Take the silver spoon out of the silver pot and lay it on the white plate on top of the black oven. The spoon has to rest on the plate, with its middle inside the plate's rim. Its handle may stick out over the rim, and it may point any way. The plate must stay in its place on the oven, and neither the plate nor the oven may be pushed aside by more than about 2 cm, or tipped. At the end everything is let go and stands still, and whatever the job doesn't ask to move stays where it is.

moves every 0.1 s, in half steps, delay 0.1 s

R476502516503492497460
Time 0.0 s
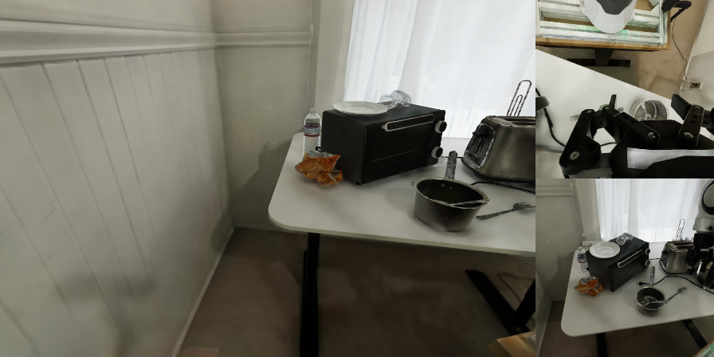C528 R645540368481593468404475485088e674434279

R452502531507482495460
R428506547510474492460
R416512554510470492460
R416516554508472493469
R416524556508472493479
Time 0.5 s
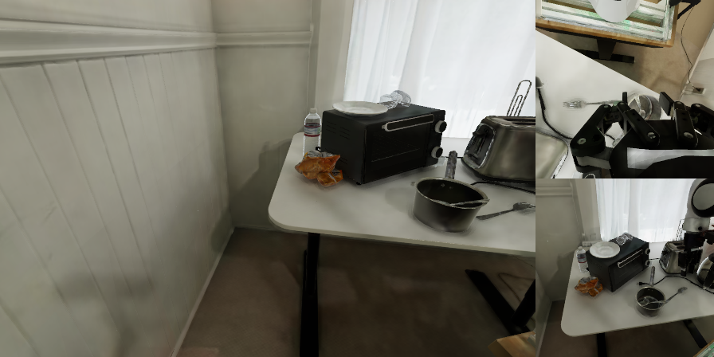C528 R635541374489595471407480470047e672433286

R419530557508472493489
R425532555508472493500
R428542551508470493500
R434552551509468490500
R440556549509470490500
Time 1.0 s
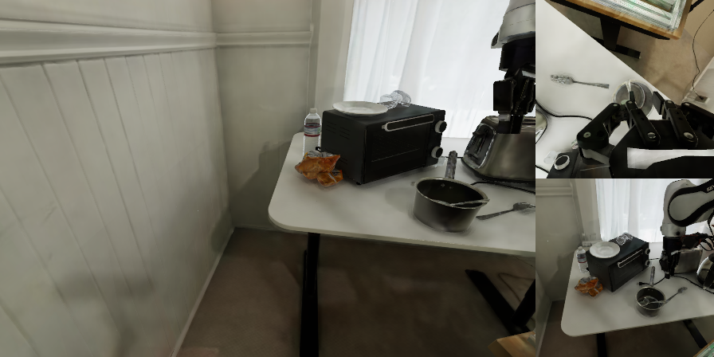C528 R622546382496597475411485456035e668430299

R449570541509468490500
R458578535510468492500
R466580528510470492500
R477560519507478495500
R488550513507480495500
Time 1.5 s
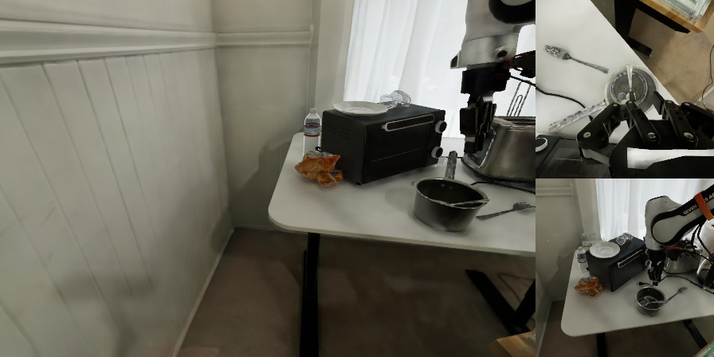C528 R613559387506598481420493440035e661430312

R495542510507482495500
R498538507507482495500
R499536503506484498500
R499534498506486498500
R501530497506488498500
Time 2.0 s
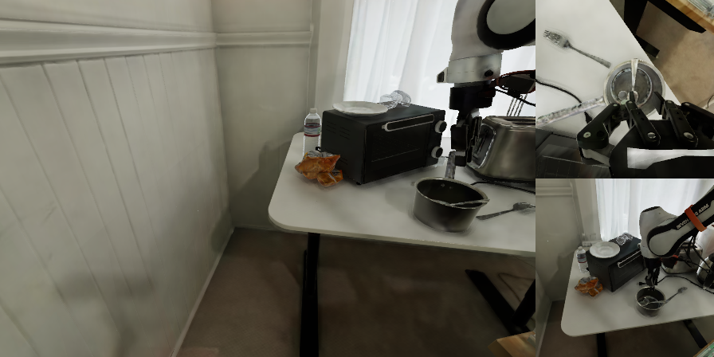C528 R612566389510598484425496434035e658431318

R502526495506490498500
R502524495506490498500
R502522495506490498500
R504520494504490499500
R504516494504494499500
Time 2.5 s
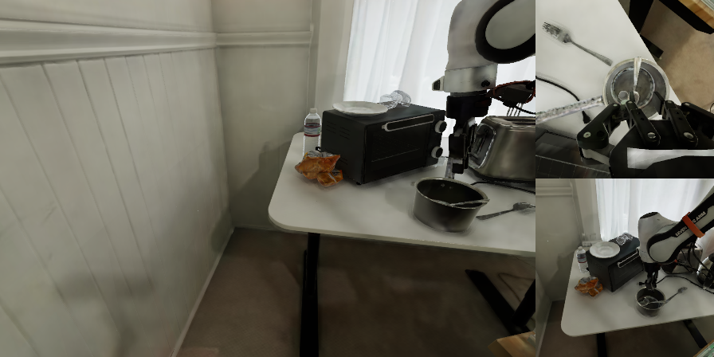C528 R611570389512598486429498430035e656432320

R502510495504494500500
R503506497
R503504497
R504502494
R504502494
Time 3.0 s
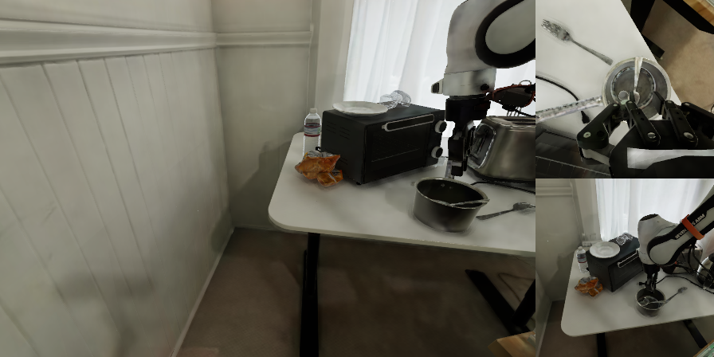C528 R611572389512598487429499429035e656432321

R504502494
R502498495
R503496497
R502494499
R502494499
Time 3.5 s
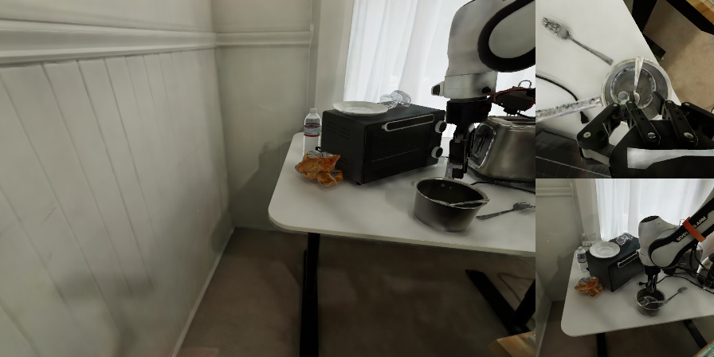C528 R612573389512598488431500428035e656432321

R502494499
hold
hold
hold
hold
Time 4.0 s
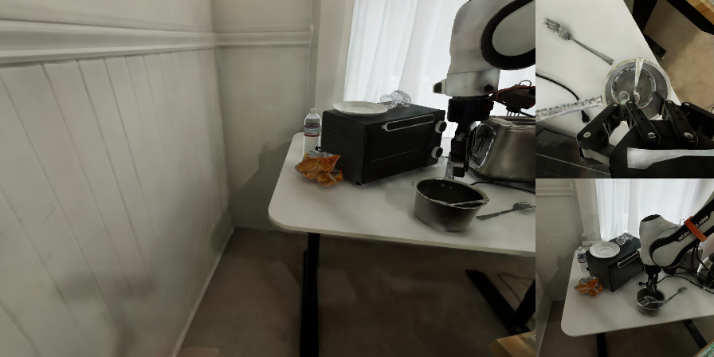C528 R612572389512599489431500428035e656432320

hold
R505530496497504499500
R510560492
R512580491497508499500
R511574496499508498500
R511570500499508498500
R510562505500508500500
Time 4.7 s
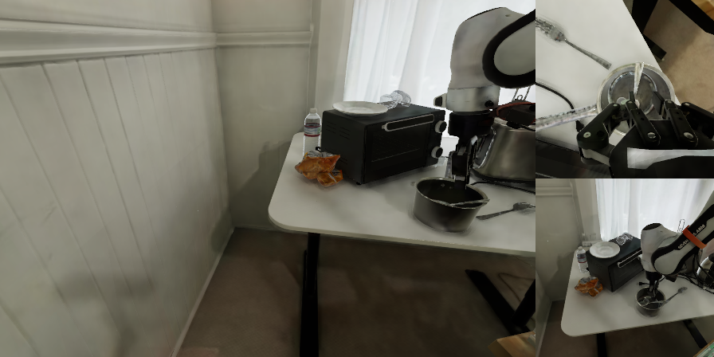C528 R613580386512598488431499428035e655433324

R509556507500508500500
R509550507500508500500
R507544508501508497500
R507538508501508497500
R505534507501508497500
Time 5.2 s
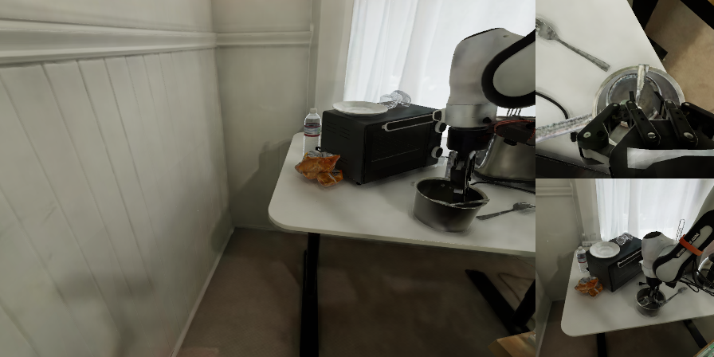C528 R614588385512599488431499428035e653435330

R505534507499508498500
R507532506500508500500
R507532506500508500500
R507526508501508497500
R505520509501508497500
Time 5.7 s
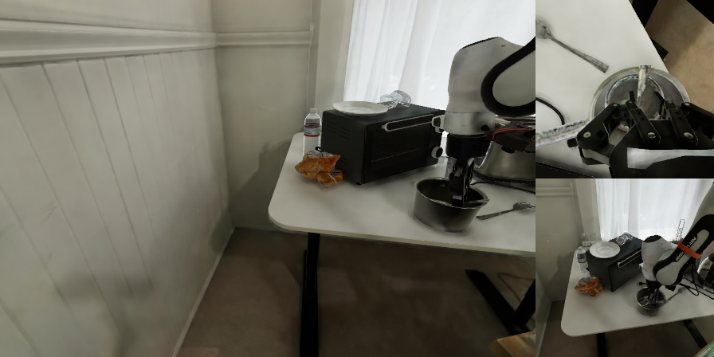C528 R615591385512599487430499428035e652436333

R505516509501508497500
R504514509500508500500
R504512509500508500500
R504512509500508500500
R503512507499506498500
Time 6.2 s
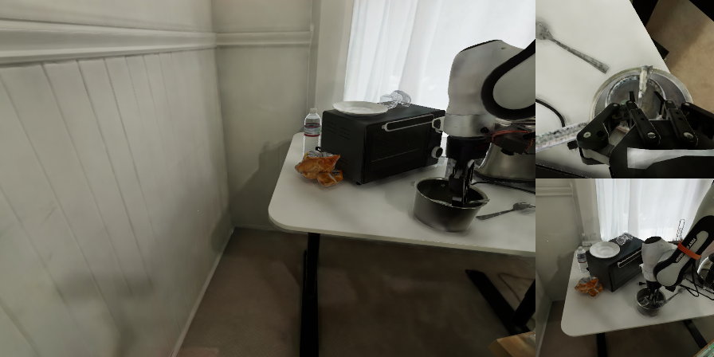C528 R615592385512599488429499429035e651437334

R500510506
R498506507
R497502508
R498498505
hold
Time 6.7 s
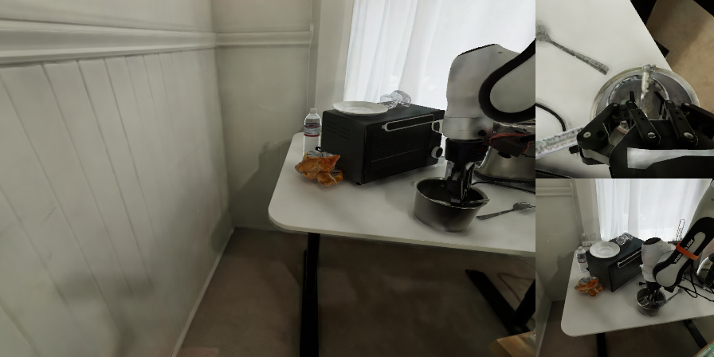C528 R615594386512598487428499431035e651437335

hold
hold
hold
hold
hold
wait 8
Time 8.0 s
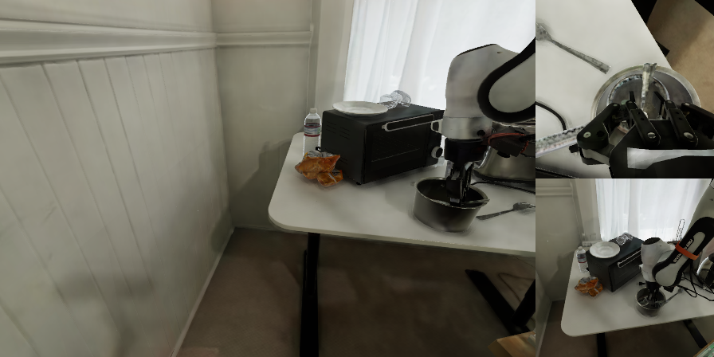C528 R615594386512598487428500431035e651437335

R500498500500500500465
R500498500500500500465
R500496500501500502467
R500496500501500502477
R500496500501500502487
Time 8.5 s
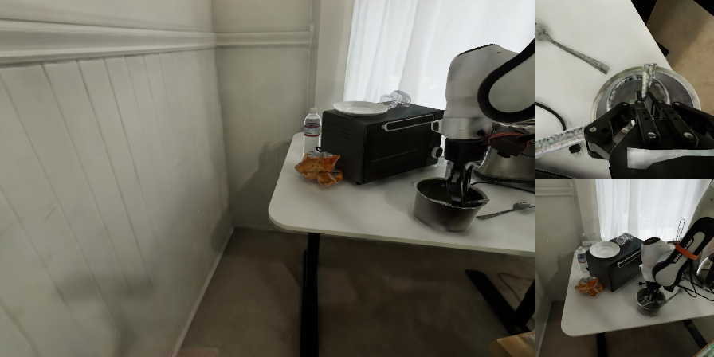C528 R615594386512598487428500431011e651437335

R500498500500500500492
R501482497500500500492
R501466497500500500492
R499434498
R497408497
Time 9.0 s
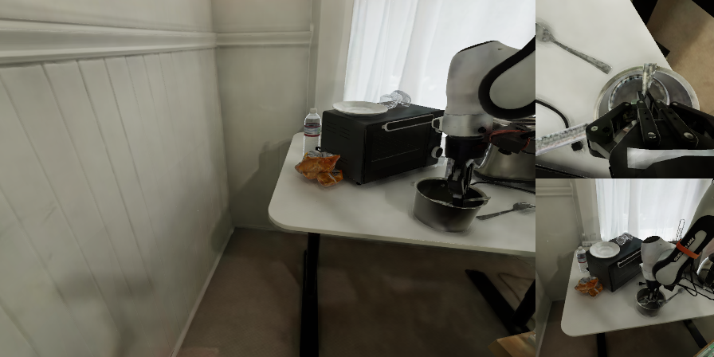C528 R616591386513598487428500431008e652436333

R494374496502498506492
R493350494503498507492
R492336497509496512492
R489330498512496515492
R477340519516496520492
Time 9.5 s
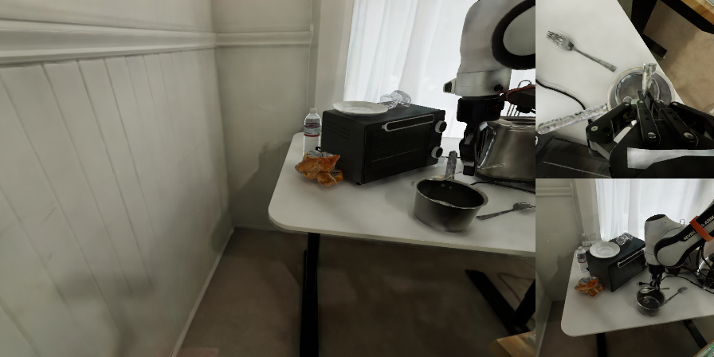C528 R616565388511599491427501432008e660431313

R466350539517496521492
R452374570517494523492
R442394595518494525492
R441428602515494522492
R441454602512496521492
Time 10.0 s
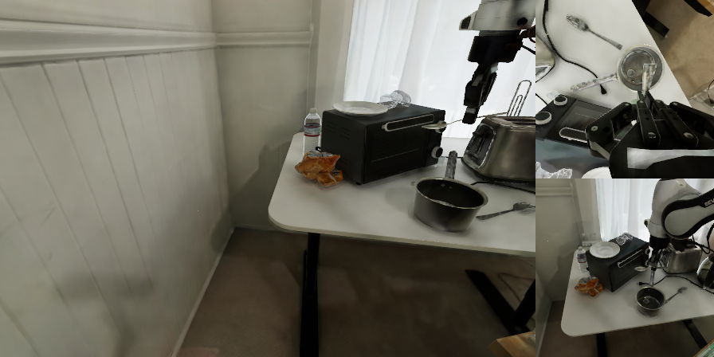C528 R611541398500600504427503432008e666430299

R441472602510496520492
R447490585508494516492
R446498589508494514492
R445500596508494516492
R440500606511496517492
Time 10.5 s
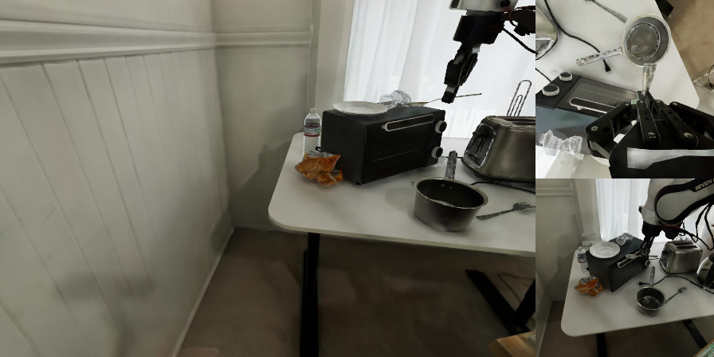C528 R604533412492599512427502432008e664430305

R447502591508496516492
R449508595509496514492
R446510600509496514492
R441512608512496515492
R449514595509496514492
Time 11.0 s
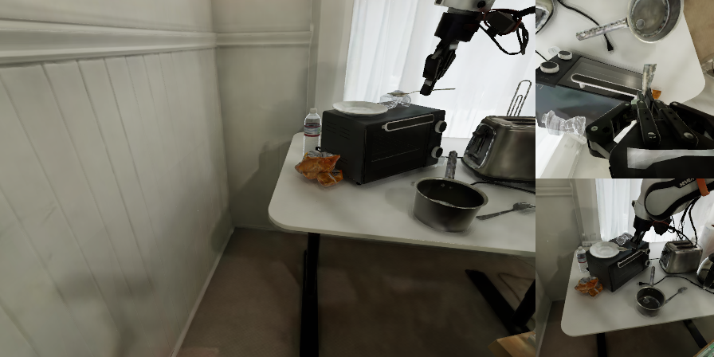C528 R598531425486597517427501432008e661431313

R449522597507494512492
R449526601507494512492
R444528611509496514492
R451528596508496510492
R453538595505496509492
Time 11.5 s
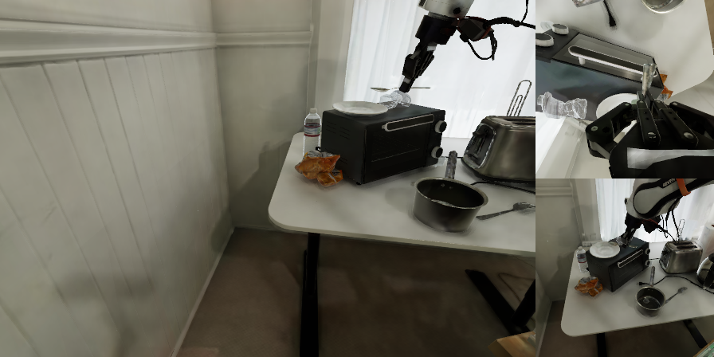C528 R591532440480595522427501432008e656433325

R452546598505496507492
R450550603505496507492
R454548593505496507492
R459556582504496505492
R465558571503496503492
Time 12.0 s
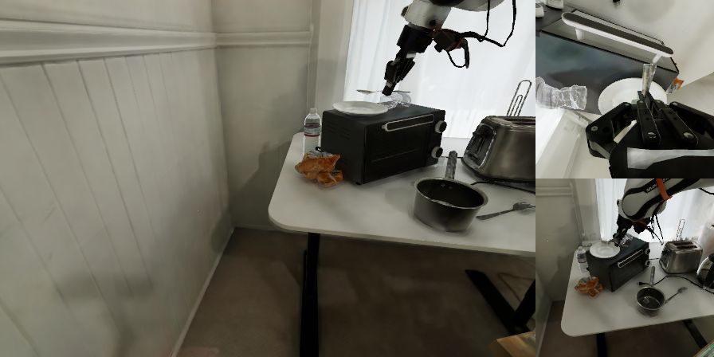C528 R585537451478595524427500432008e652437335

R470556561
R474552555
R479542545
R483540539
R484538532
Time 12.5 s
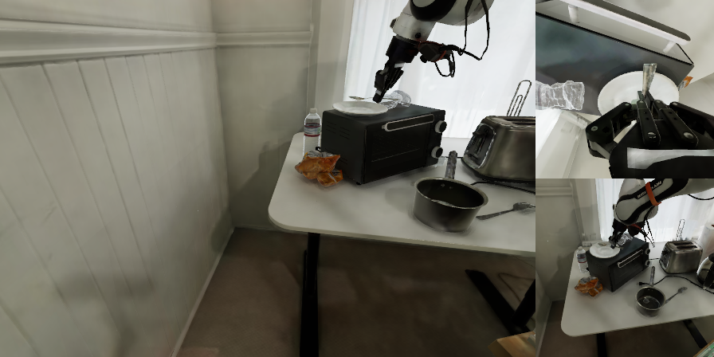C528 R582542457478595523427499432008e649441343

R485540529
R487542528
R488540526
R488538526
R490538523
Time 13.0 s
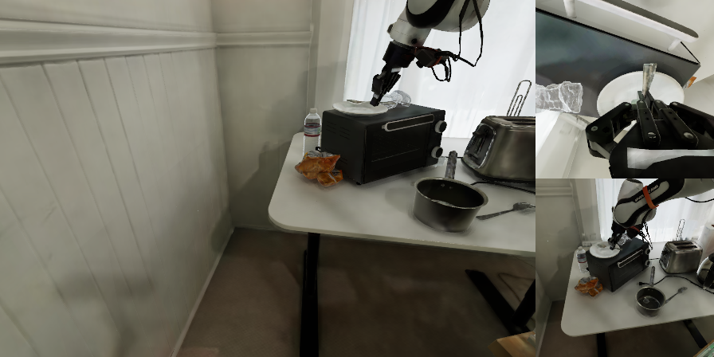C528 R582546458477595523427499432008e648443345

R490534523
R491530521
R491526521
R491524521
R491522521
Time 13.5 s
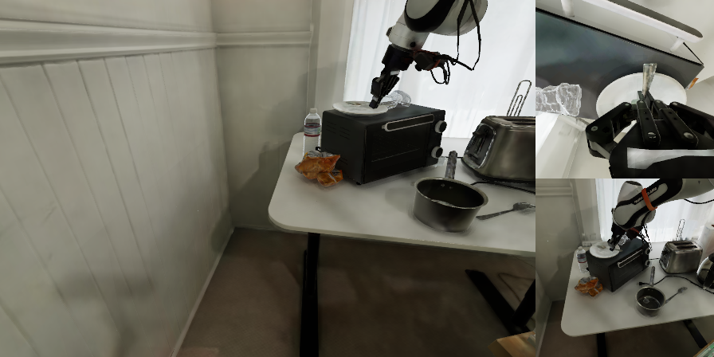C528 R581547459477595523427499432008e647444346

R491524521
R492522518
R492516512
R494508507
R494500500
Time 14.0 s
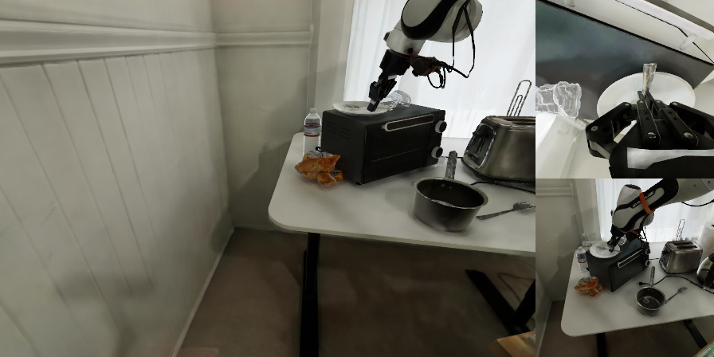C528 R581550462477594525428501430008e646445348

R497496497
R498496494
R500498496
R503498497
R505498496
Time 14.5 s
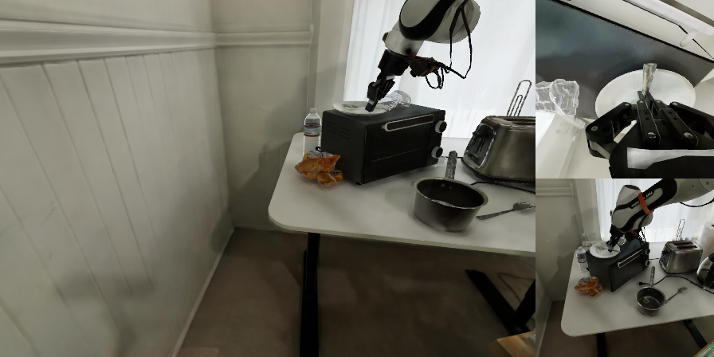C528 R580550462476594525428500430008e646446349

R503498497
R502498495
R502498495
R502498495
R502498495
R502498495
R502498495
R502498495
R502498495
R502498495
R502500495
R502502495
R502502495
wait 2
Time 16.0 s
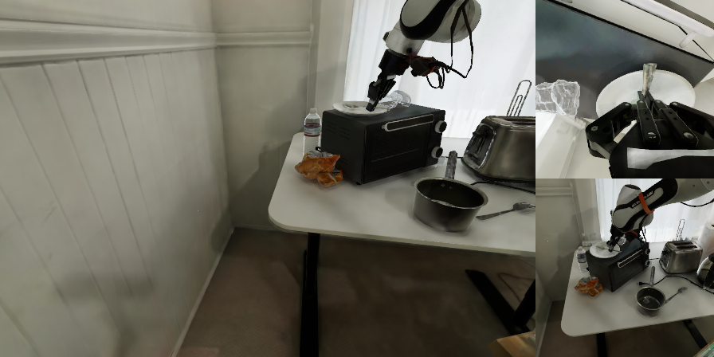C528 R580550461476594525428500430008e646445348

hold
hold
hold
R500500500498500501521
R500500500498500501521
R499500503500500500520
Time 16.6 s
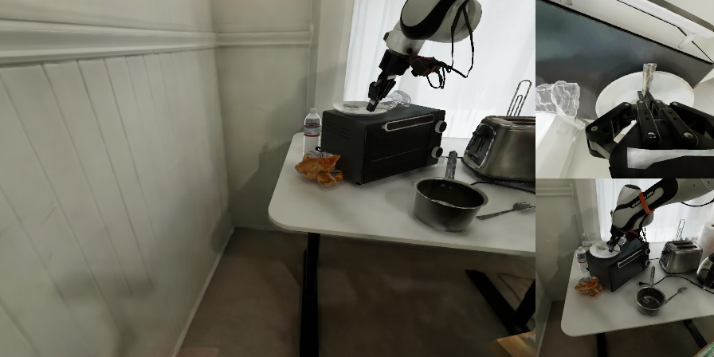C528 R580550461476594524428500430018e646445348

R499500503500500500511
R501484502500500500513
R504468499500500500511
R507436495500500500540
R510410492500500500531
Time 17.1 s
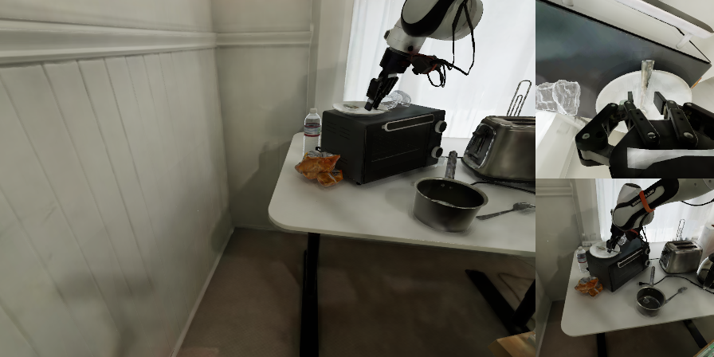C528 R580548461476594524428500430040e647444347

R515386490500500500540
R517374489501502502538
R515408494501502502529
R510448498500502500520
R503486503500502500511
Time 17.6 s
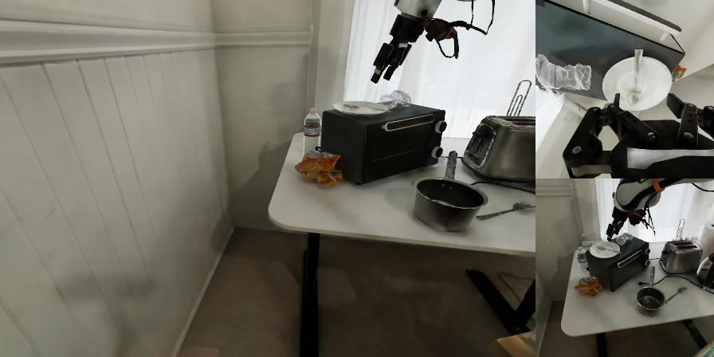C528 R583528458476594524429500430082e650439339

R501506508
R500512511
R500512511
R500510511
R499506509
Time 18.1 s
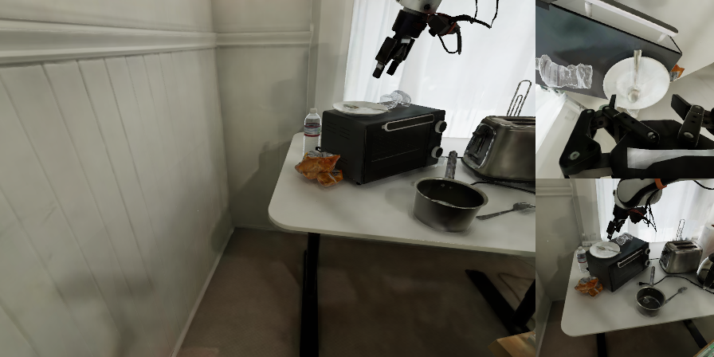C528 R583527457476594524429500430088e651438338

R497502510
R495498510
R495496508
R495496508
R496498506
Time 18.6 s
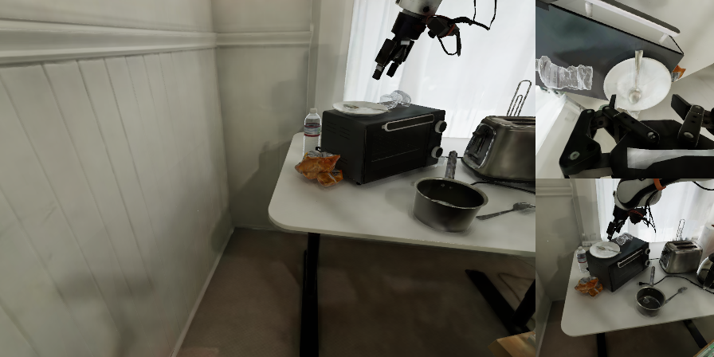C528 R583528458476594524428499430088e651439339

R497500503
hold
hold
hold
hold
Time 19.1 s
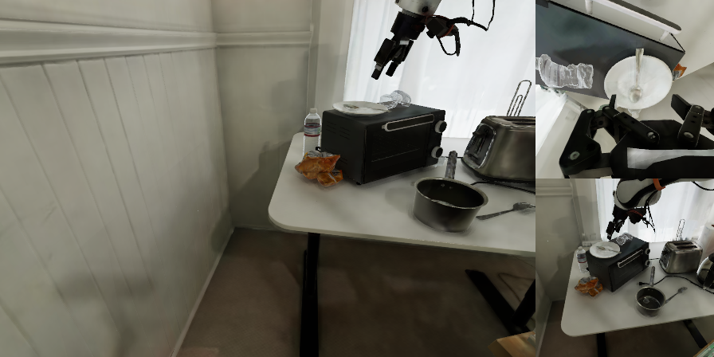C528 R583528459476594524428500431088e651439339

hold
hold
hold
hold
hold
